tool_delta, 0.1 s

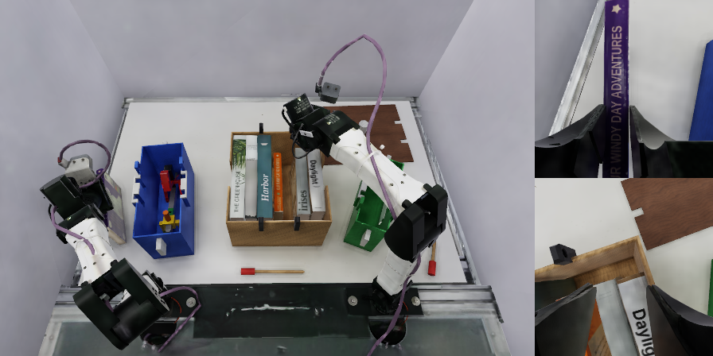R 130 706 563, 22 62 75, 95 5 -31, 46. L -465 814 420, -26 59 77, 95 0 32, 23. Camera 944, 0 86 51, 100 0 0

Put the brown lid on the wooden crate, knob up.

R527522521490506500501 L500500500500500500477
